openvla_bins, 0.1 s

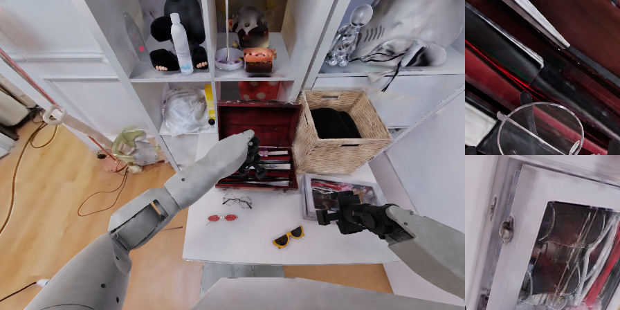R 363 193 619, 2 22 98, -14 -97 22, 80. L 61 60 816, 0 54 84, -79 52 -33, 66. Base. Head 0 58. Camera 804, 0 -53 -85

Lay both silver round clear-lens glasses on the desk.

128 128 128 128 128 128 225 127 126 128 128 128 127 187 128 128 128 128 128
